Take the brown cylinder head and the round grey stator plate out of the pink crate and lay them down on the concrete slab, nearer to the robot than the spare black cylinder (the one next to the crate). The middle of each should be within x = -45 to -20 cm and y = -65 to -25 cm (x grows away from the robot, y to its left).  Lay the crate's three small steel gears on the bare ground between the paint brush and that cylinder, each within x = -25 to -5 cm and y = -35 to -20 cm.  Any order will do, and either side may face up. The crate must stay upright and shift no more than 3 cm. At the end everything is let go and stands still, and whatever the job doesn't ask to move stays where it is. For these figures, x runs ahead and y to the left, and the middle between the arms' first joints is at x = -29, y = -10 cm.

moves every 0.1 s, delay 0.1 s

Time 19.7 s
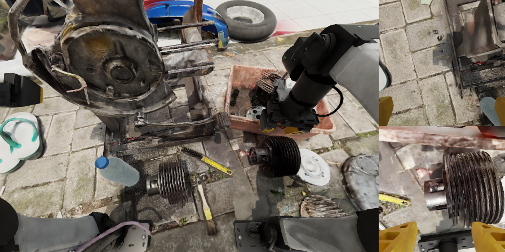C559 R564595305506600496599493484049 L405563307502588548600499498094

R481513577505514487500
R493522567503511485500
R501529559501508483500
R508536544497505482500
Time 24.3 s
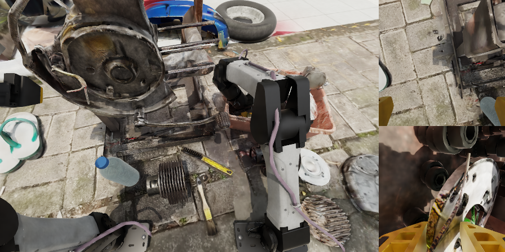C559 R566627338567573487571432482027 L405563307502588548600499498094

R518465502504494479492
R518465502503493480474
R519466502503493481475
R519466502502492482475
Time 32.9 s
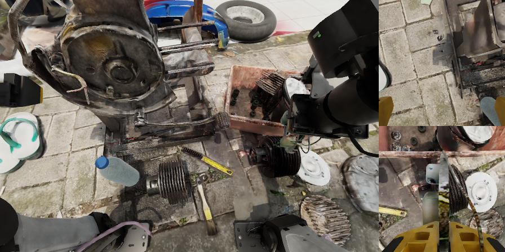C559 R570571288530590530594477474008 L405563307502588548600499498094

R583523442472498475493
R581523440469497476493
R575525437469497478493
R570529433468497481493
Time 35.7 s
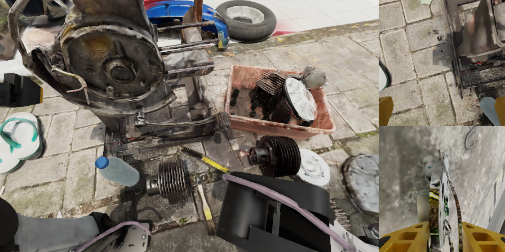C559 R623623213572565475562424480028 L405563307502588548600499498094

R486534498507502517512
R486536497506502516506
R486535498505502514506
R486531497504502513500
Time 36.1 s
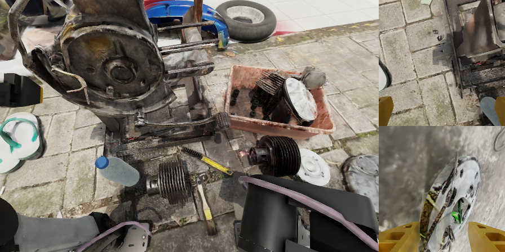C559 R622630213562575479571434477043 L405563307502588548600499498094

R487524497504503510500
R487521497503503509500
R488518497503503508500
R488518496502503507500
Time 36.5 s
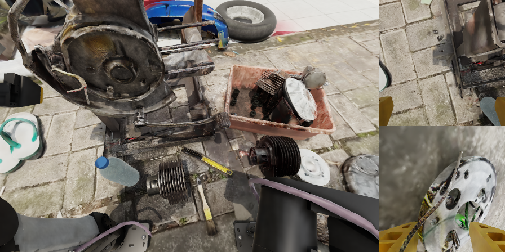C559 R621632213560578480574437476045 L405563307502588548600499498094

R488517496502503507500
R488517496502503507500
R488515497502502506500
R490511498502502505500
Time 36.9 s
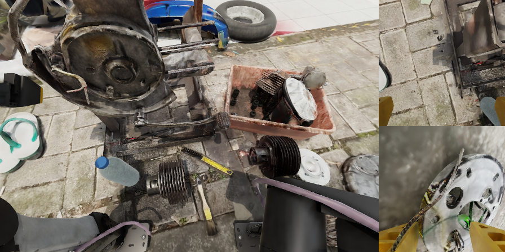C559 R620634213558579480575439475045 L405563307502588548600499498094

R492510501501500504500
R493509503501500504500
R494507503501500503500
R494507502
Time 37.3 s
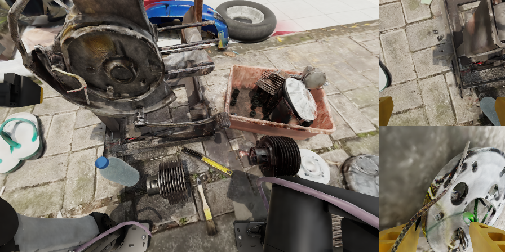C559 R620635212556580479576440474045 L405563307502588548600499498094

R495506502
R495505502
R497504501
R498502501
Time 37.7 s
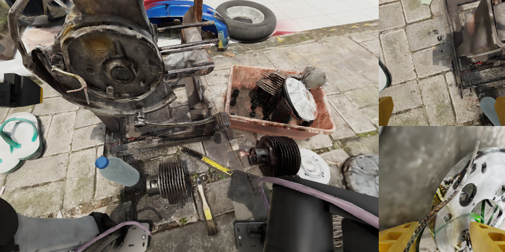C559 R619636212555581480577442473045 L405563307502588548600499498094

hold
hold
hold
R499499501
R497498502
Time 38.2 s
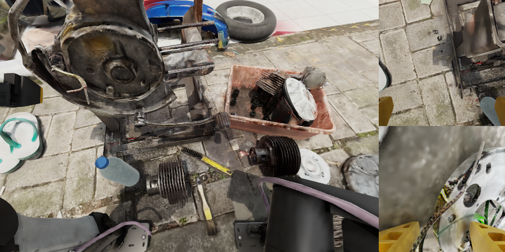C559 R618636213554581480577442473045 L405563307502588548600499498094

R492494503
R489489504
R489475507501505502500
R491463508503509504500
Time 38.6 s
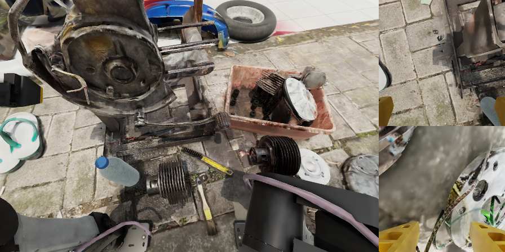C559 R613636215551584481579445472045 L405563307502588548600499498094

R502443512504518505500
R512427515505526504500
R514426528508535506500
R512433537510542509500
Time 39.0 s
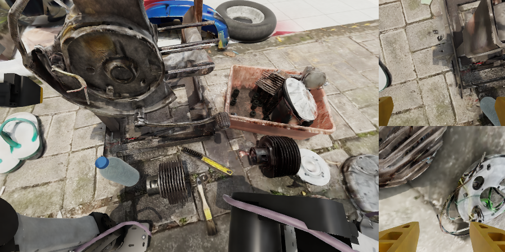C559 R608621223533593482584462461045 L405563307502588548600499498094

R509442550512546507500
R506449559513548504500
R492459564513546500500
R480467567514544499500
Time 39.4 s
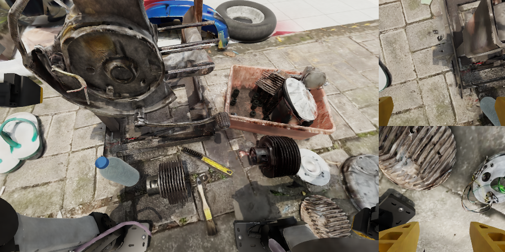C559 R606605239508598482572482433045 L405563307502588548600499498094

R463475568515541498500
R453480568515538497500
R446482568514537497500
R443481567514538498500
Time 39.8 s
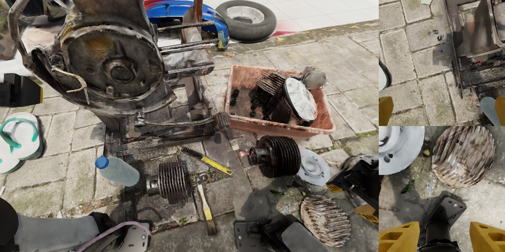C559 R592599260504599489552488415045 L405563307502588548600499498094

R444483568512540499500
R444487568509541501500
R445491570506541503500
R447493572505541503500
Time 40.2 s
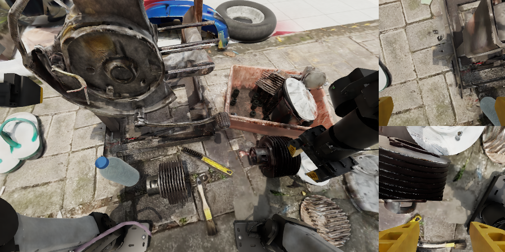C559 R570595283503600495525494403045 L405563307502588548600499498094

R452495576505538503500
R455496577504535503500
R462499580504530504495
R468502583504526505495
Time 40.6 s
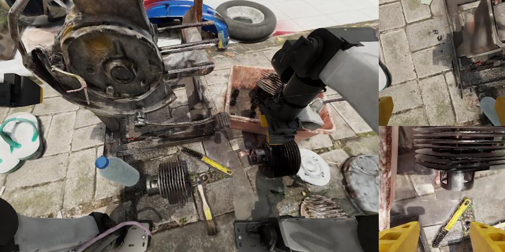C559 R557596304501600495498495400044 L405563307502588548600499498094

R477509583504521505494
R483514582504516505500
R490525570501511504500
R494534559499508504500
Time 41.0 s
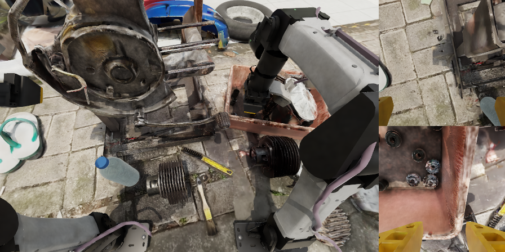C559 R551601332497600498479497402038 L405563307502588548600499498094

R498544540494505504500
R500550527491503505500
R502548515490502505500
R501544510491501505500
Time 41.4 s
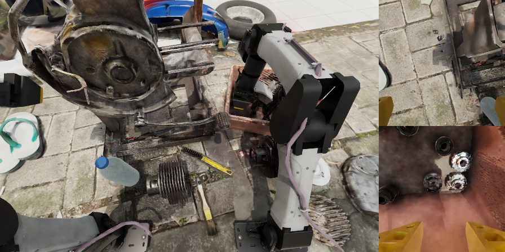C559 R550617344494599489475488404038 L405563307502588548600499498094

R499532507495500505500
R498523506498499505500
R498513507501499504500
R499512504
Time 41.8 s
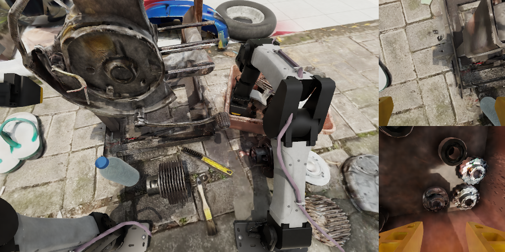C559 R550627345490598483475481405038 L405563307502588548600499498094

R500511501
R500509500
R500508500
R500507501
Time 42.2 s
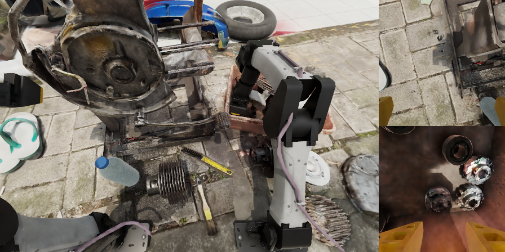C559 R550628346490598483476481405038 L405563307502588548600499498094

R500507501
R500506501
R500505501
R500502501
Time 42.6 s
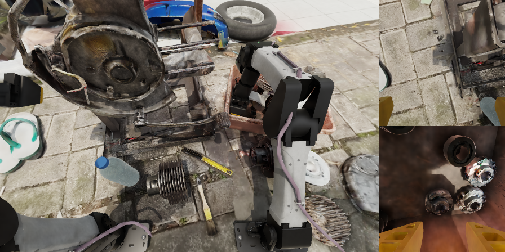C559 R550630346489598482476480405038 L405563307502588548600499498094

hold
hold
R500498501
R500498501
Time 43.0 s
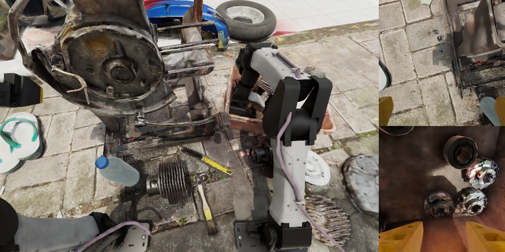C559 R550631345489598482476479405038 L405563307502588548600499498094

R500498501
R500498501
R500498501
R500498501
R500498501
R503501501499500500500
R505504500498500500500
R506508500
R506511499497500500500
R503512499
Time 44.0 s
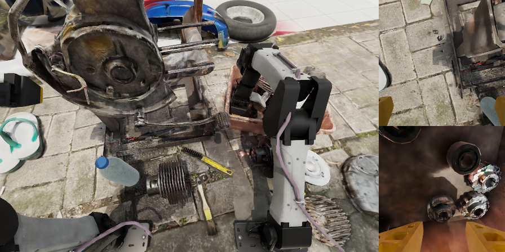C559 R551631346488597481476478405038 L405563307502588548600499498094

R501513499
R500513499
R500514498
R500514494497500500500
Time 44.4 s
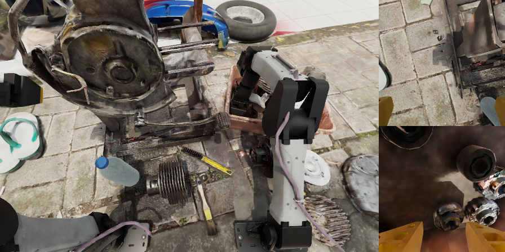C559 R552634347488598482476479405038 L405563307502588548600499498094

R500514494496500500500
R500513493496500500500
R500512494497500500500
R500510493
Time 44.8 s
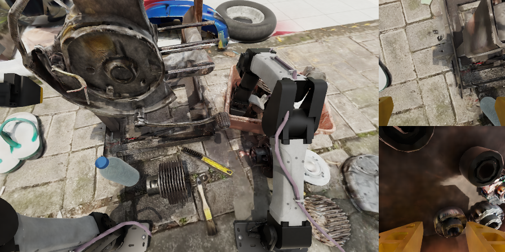C559 R551636347488597481476478405038 L405563307502588548600499498094

R500509492497500499500
R501508492497500499462
R501505494498500499462
R501504494498500499471
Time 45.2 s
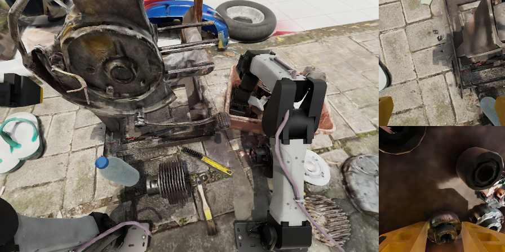C559 R551637346487597480476477406030 L405563307502588548600499498094

R501504494498500499471
R501504494498500499471
R501504494
R501504495
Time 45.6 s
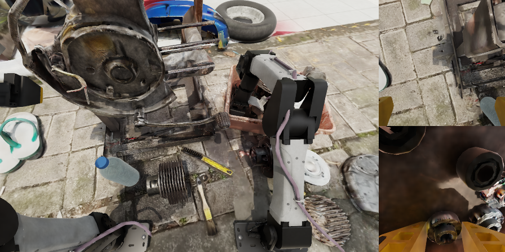C559 R551637346487597480476478406030 L405563307502588548600499498094

R501504496
R501504496
R501504496
R501504496
R501504496
R501504496
R501504496
R501504496
R501504496
R501500498
R500496500
R501489500500500498490
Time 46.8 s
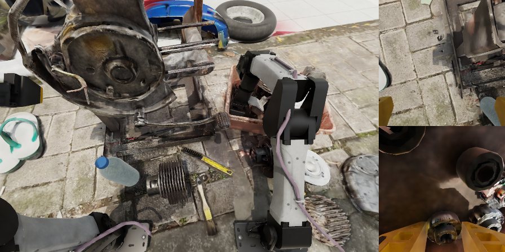C559 R551637345487597479476476406030 L405563307502588548600499498094

R501481504503500498490
R502468504506500497490
R502454504509500496490
R500435504515500496490
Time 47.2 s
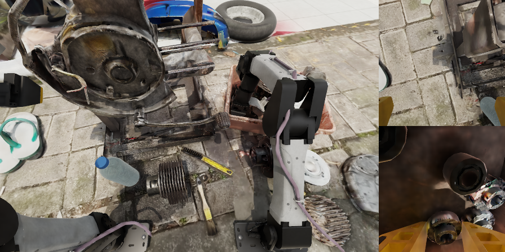C559 R552636343488596477476474406030 L405563307502588548600499498094

R499419503519500495490
R494412493520493495490
R489415484518486495490
R485431465513471495490
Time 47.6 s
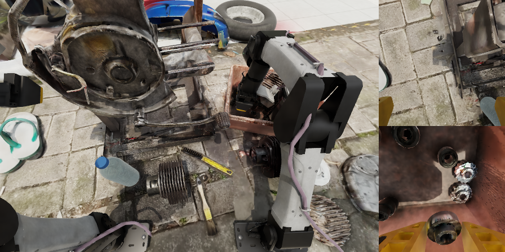C559 R552616343492599491477489403030 L405563307502588548600499498094

R486443453511459495490
R494458440507448495490
R501467434506441495490
R509476428505437495490
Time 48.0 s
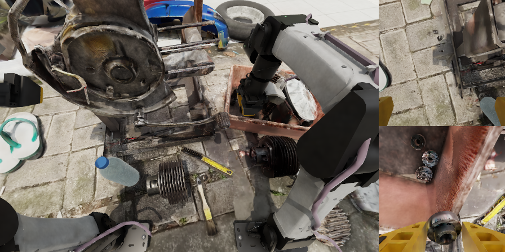C559 R549602324497600494514494401030 L405563307502588548600499498094

R513482426505434495490
R515486426504433495490
R515488427503431494490
R510497433503431494490
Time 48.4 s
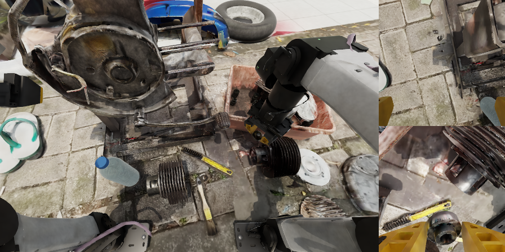C559 R553599297502600494568494427030 L405563307502588548600499498094

R507505438503431494490
R501518446501432494490
R496527454501434494490
R492538464500440495490
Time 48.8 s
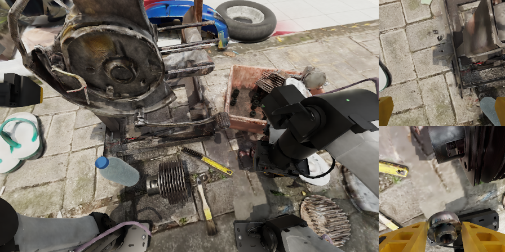C559 R555604274509600497599491486030 L405563307502588548600499498094

R492543468499446496490
R493547473498457496490
R494548477498465497490
R495543484498474497490
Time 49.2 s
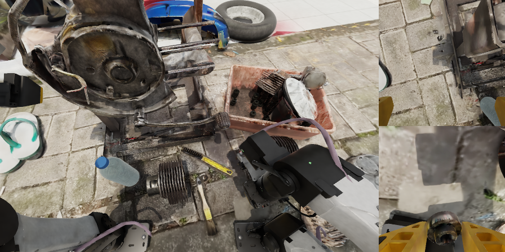C559 R552624261513599500589488543030 L405563307502588548600499498094

R497538488499481498490
R497527495500488499490
R498519498501493499490
R498509502502496500490
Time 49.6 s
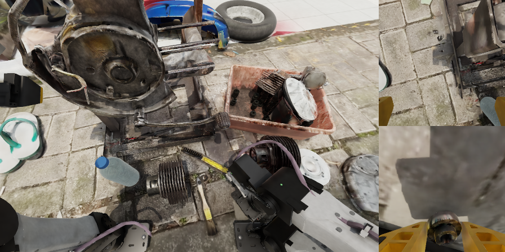C559 R552636258514599500582488556030 L405563307502588548600499498094

R498505503502497500490
R497500505502498500490
R497498505
R497496505502498500515
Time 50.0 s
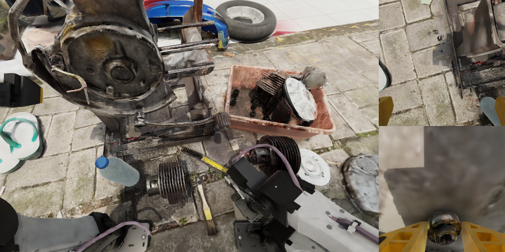C559 R552639257514599500582488557030 L405563307502588548600499498094

R497495505502498500515
R497495505502498500513
R497495505502498501500
R497495505502498501500
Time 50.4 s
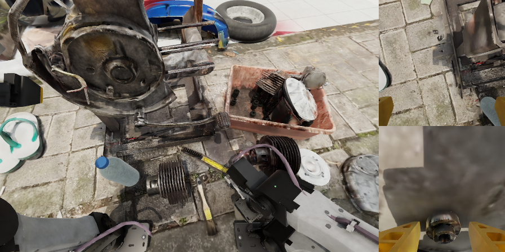C559 R552639257515599500581488557044 L405563307502588548600499498094

R497495505502498501500
R496495506502498501500
R496495506
R496495506
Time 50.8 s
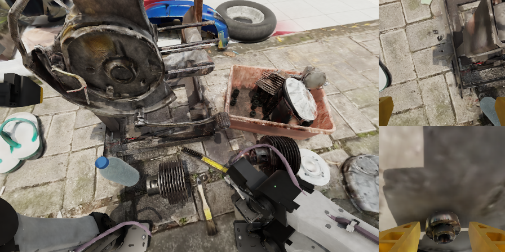C559 R552639257515599500581488558044 L405563307502588548600499498094

R497496505
R498497503
R499498502
R499499501
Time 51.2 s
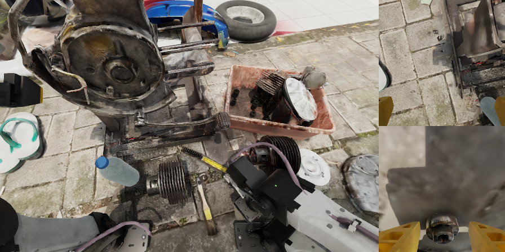C559 R552638258514599501580488558044 L405563307502588548600499498094

hold
hold
hold
R500497500
R499494499
